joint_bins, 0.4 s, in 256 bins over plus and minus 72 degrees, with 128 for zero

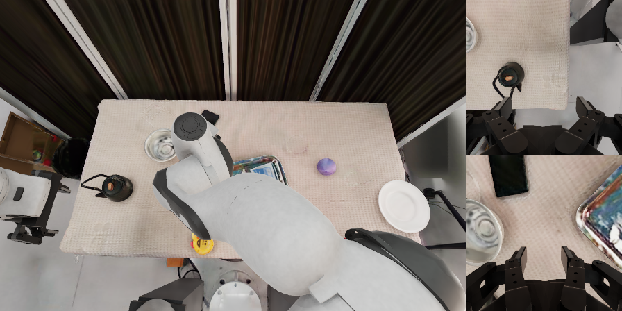R joints 45 27 -4 -113 8 150 19, 488 187 117, 10 15 -98, -48 -86 -18, 45. L joints 12 -42 19 -152 13 111 65, 279 436 318, 0 0 -100, -100 -2 0, 85. Camera 217 30 897, 37 3 -93, 8 -100 0

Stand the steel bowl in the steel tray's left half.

134 138 124 142 127 127 145 135 128 128 128 128 128 128 128 255
